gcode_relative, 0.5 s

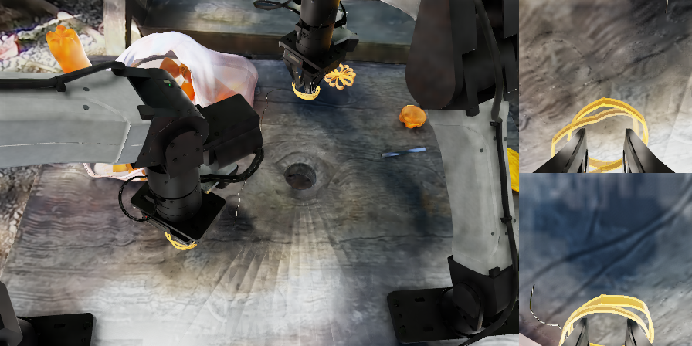R 414 -136 61, -5 0 -100, -78 -63 4, 24. L 129 83 68, -4 6 -100, -55 -83 -3, 25. Camera -76 8 566, 51 -7 -86, -8 -100 4

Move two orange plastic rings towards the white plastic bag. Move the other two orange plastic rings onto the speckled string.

T1 G91 G1 X7.8 Y11.9 Z-0.6 A-0.2 B0.2 C-6.0 S26.2
T2 G91 G1 X6.4 Y-26.2 Z-2.7 A-0.1 B-0.4 C6.0 S25.8
